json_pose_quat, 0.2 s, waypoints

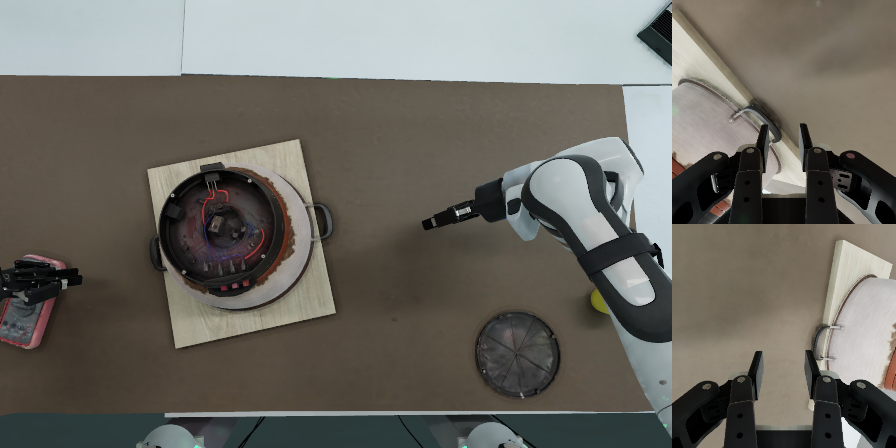R 555 -211 117, -21 66 -72, -23 68 69, 40. L 441 549 92, 10 -66 -74, 48 68 -55, 29. Camera 458 10 879, 12 -2 -99, 0 -100 2
{"right": {"position": [0.555, -0.211, 0.117], "rotation": [0.053, 0.148, -0.916, -0.369], "gripper": 0.040}, "left": {"position": [0.441, 0.549, 0.092], "rotation": [0.136, 0.215, 0.908, -0.334], "gripper": 0.029}}

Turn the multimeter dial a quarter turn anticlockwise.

{"right": {"position": [0.517, -0.297, 0.128], "rotation": [0.062, 0.185, -0.939, -0.282]}, "left": {"position": [0.425, 0.585, 0.089], "rotation": [0.147, 0.378, 0.887, -0.223], "gripper": 0.030}}
